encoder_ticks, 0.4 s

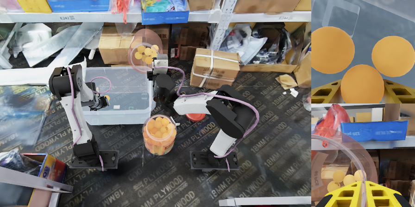R joints 51 94 44 58 49 -6, 362 -18 424, 100 3 9, 3 -100 -1, 4. L joints 12 128 44 19 7 -11, 361 323 37, 43 -4 -90, 32 -93 19, 38. Camera -197 -12 1011, 50 1 -86, 1 -100 0
2631,3120,2550,2707,2607,1985,4,2180,3509,2545,2264,2128,1920,38

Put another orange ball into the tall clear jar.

2631,3120,2550,2707,2607,1985,0,2174,3259,2556,2006,2130,1910,35
